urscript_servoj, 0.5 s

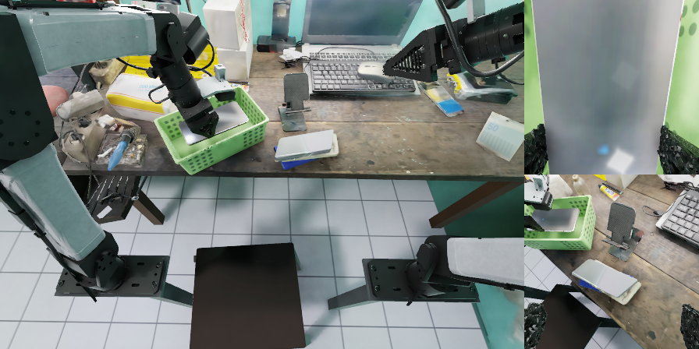R joints -5 74 82 -68 -38 -27, 294 -227 281, 45 59 -67, 61 -75 -25, 94. L joints -22 107 82 -58 6 35, 339 155 78, 7 -14 -99, -85 -53 2, 75. Camera -84 4 548, 51 1 -86, 1 -100 0
servoj([-0.0843, 1.2882, 1.4297, -1.1803, -0.6700, -0.4788]) # right
rq_move(0) # right
servoj([-0.3851, 1.8593, 1.4334, -1.0162, 0.1065, 0.6139]) # left
rq_move(51) # left

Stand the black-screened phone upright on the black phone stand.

servoj([-0.3342, 1.6954, 1.4734, -1.0622, 0.3702, 0.6786]) # left
rq_move(80) # left
